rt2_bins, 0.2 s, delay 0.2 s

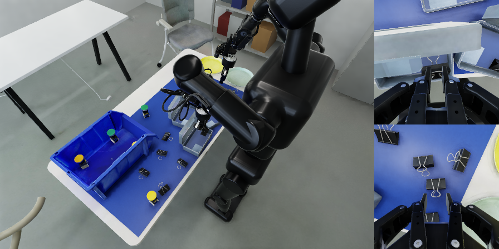R 365 -313 86, 12 10 -99, 36 -93 -5, 38. L 258 55 92, 2 -10 -100, 0 -100 10, 20. Camera -49 608 957, 35 -48 -80, -81 -59 0

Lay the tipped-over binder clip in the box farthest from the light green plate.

0 129 128 118 128 130 128 175 123 125 116 128 128 128 233
